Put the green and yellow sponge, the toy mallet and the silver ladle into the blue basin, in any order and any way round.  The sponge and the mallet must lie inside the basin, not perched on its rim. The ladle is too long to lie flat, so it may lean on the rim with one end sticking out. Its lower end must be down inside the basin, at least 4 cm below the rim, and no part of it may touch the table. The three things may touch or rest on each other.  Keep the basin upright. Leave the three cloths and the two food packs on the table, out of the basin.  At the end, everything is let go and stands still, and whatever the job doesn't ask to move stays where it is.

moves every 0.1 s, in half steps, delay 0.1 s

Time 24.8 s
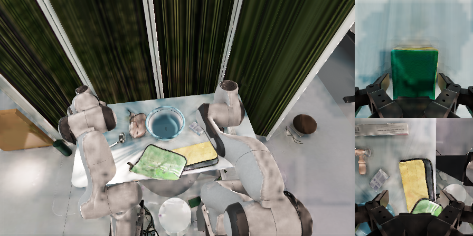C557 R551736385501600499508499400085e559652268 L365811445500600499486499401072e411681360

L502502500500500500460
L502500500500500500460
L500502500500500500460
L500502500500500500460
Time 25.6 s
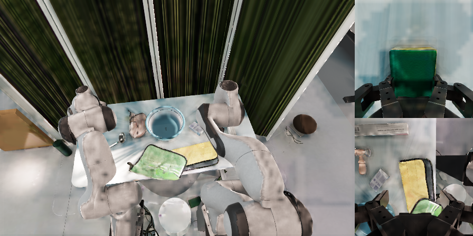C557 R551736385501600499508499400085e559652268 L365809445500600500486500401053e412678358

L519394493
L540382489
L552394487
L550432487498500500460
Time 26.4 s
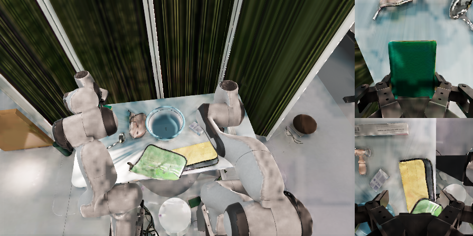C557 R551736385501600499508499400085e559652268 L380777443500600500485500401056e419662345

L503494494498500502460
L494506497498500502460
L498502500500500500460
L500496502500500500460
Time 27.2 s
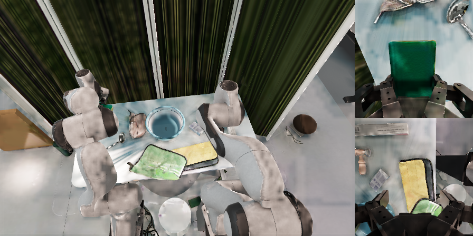C557 R551736385501600499508499400085e559652268 L380777443500600500486500401053e421660343

L521500497
L541498496
L565496495502502500490
L569496496504504501490
L568498493504504501490
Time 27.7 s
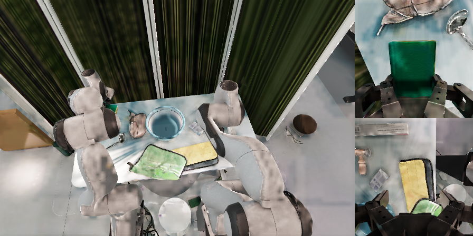C557 R551736385501600499508499400085e559652268 L392776442500600500484501401053e424659341

L566500493
L568498493504502501490
L570498494504502499490
L570498494504502499490
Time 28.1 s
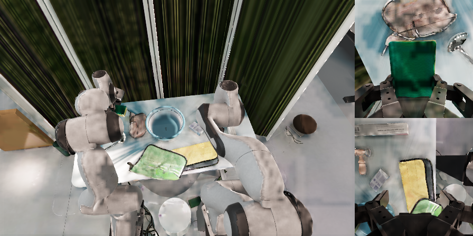C557 R551736385501600499508499400085e559652268 L407775441501600503482503402053e427656337

L568500493504502499490
L567500495504504501490
L568502493
L568500493502502500490
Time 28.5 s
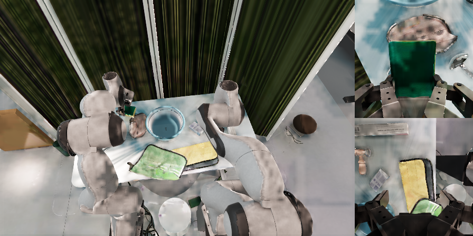C557 R551736385501600499508499400085e559652268 L421775440501600504479505402053e431654335

L570500494504502499490
L568502493
L568502493504502501490
L567502495
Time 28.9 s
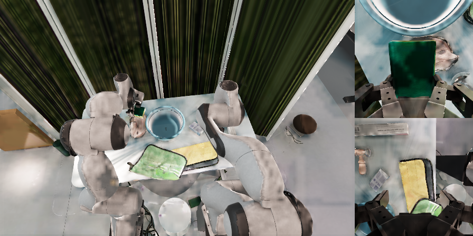C557 R551736385501600499508499400085e559652268 L436776439502600506477507403053e434653333

L569502496504502501490
L567504495
L565506495502502498490
L567506495502504498490
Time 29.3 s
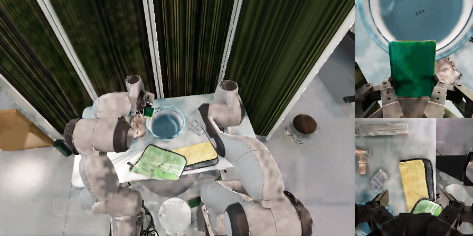C557 R551736385501600499508499400085e559652268 L451776438502600508475508403053e437653332

L567506497
L569508496504502501490
L569508498
L569508498504502499490
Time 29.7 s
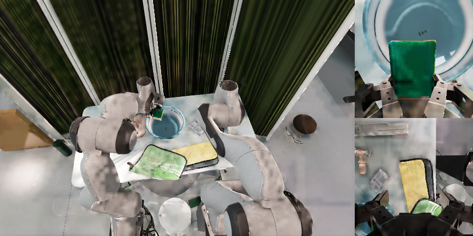C557 R551736385501600499508499400085e559652268 L466777436503599510473510404053e441654333

L567510497504504499490
L557528498
L549548499
L542554502502502500490
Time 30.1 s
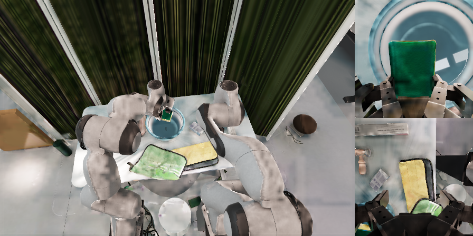C557 R551736385501600499508499400085e559652268 L479782435504599511472512405053e444656336

L523560505
L510562503
L499572504
L499560504
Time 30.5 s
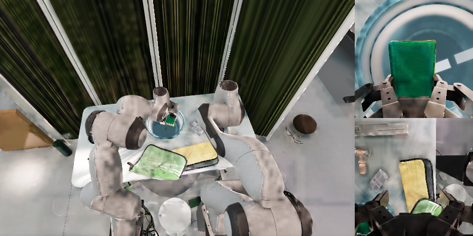C557 R551736385501600499508499400085e559652268 L482796435504599512471512405053e448661343

L501546504
L499536504
L500540502
L500532502
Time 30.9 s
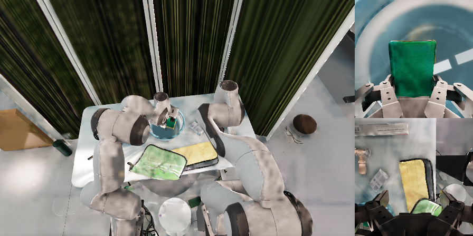C557 R551736385501600499508499400085e559652268 L482805435504599512471512405053e449665348

L501520504
L499506504500500500522
L500504502500500500522
L500502500500500500522
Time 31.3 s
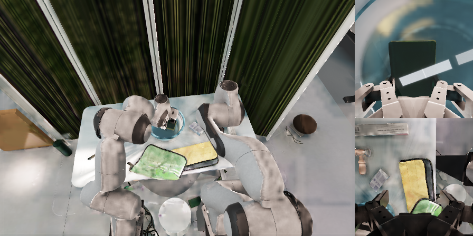C557 R551736385501600499508499400085e559652268 L482808435504599512471512405060e450667350

L500500502500500500515
L500486502498500500506
L500472500496500501500
L500426498490500503500
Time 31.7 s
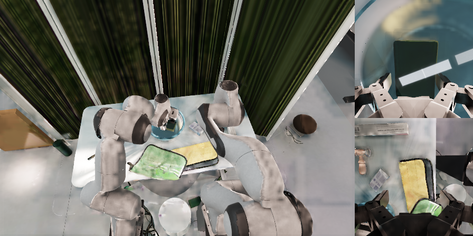C557 R551736385501600499508499400085e559652268 L482805436503599510470511405075e449665348

L500392498485498504500
L489376492483500504500
L476386486485500504500
L468426481492500501500
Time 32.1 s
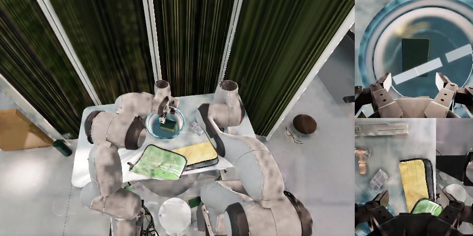C557 R551736385501600499508499400085e559652268 L480782434500600500471500404075e446658339

L470448484
L478472485
L482478487
L493488495
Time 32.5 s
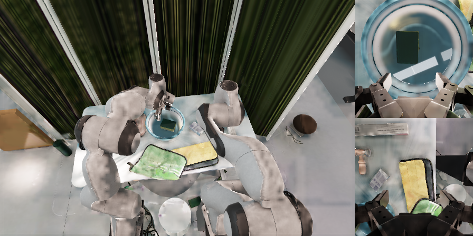C557 R551736385501600499508499400085e559652268 L474773432500600500470500404075e443654333

L499496496
hold
hold
hold
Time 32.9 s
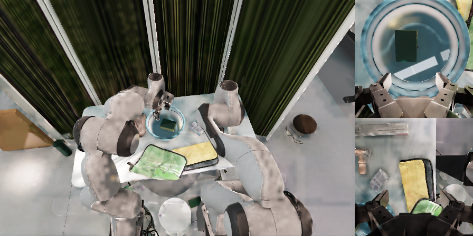C557 R551736385501600499508499400085e559651268 L474773431500600499471499404075e442653331

hold
R500510514500500500469 L483504492500494500475
R500520526500500500469 L464506483500490500475
R500532540500500500473 L441506472502486500479
R502534545500500500483 L436504469502482500489
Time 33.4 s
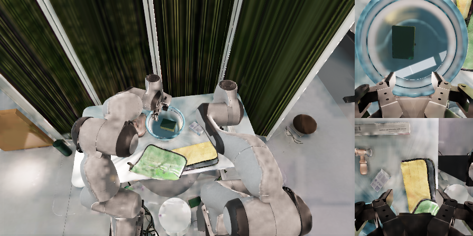C557 R551740389501600499508499400061e558649273 L468774429500600499477499403052e441652329

R503532547500500500493 L436506467500482500500
R503534547 L440508469500482500500
R503536547 L440508469502482500500
R503536547 L438508467502482500500
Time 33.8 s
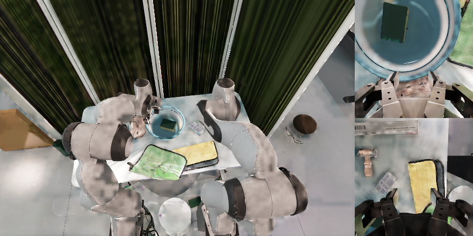C557 R551747399501600499508499400054e558646286 L454775422500600499491499400050e437649324

R501534547 L436506467500482500500
R501534547 L436508469500482500500
R501536547 L438508469500480500500
R503536547 L440508467502480500500
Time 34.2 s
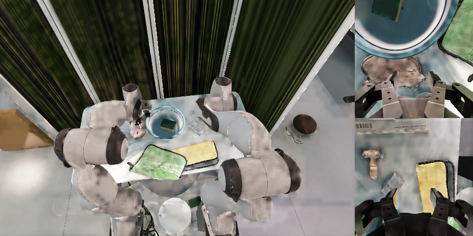C557 R551755408501600499508499400054e557644299 L441777416500600499505499400050e434647319

R503536547 L438508469502480500500
R503536547 L438508469500480500500
R503538547 L438510469500478500500
R503538547 L437508471500478500500
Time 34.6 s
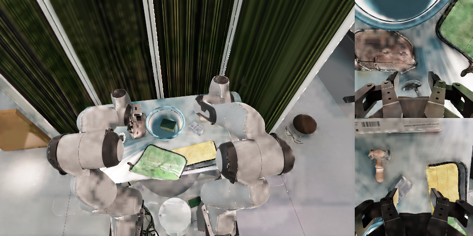C557 R551762417501600499508499400054e557645312 L427779409500600499521499402050e431646315

R501536547 L438510469502480500500
R502536545 L438510469500482500500
R502536545 L438510469500486502500
R504540545502500502500 L438510469500488502500
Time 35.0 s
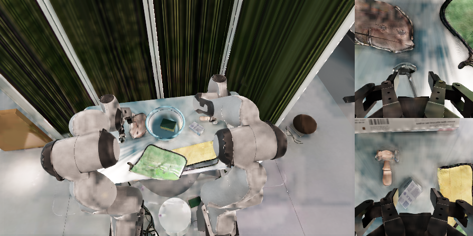C557 R552770426501600499508499400054e556647324 L414781403500600499534499406050e429646312

R503540547 L438510469502488500500
R502540545 L438512467502488500500
R500538544 L438512469500488500500
R500538544 L437512471500488500500
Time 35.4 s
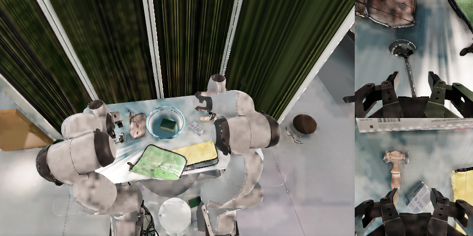C557 R552778435500600500508500400054e556651336 L401784396500600500543500410050e426646311

R502538543 L439514471500488500500
R503534539 L447516474500490502500
R502524527 L466512483500494502500
R499518518 L471508488500494500500
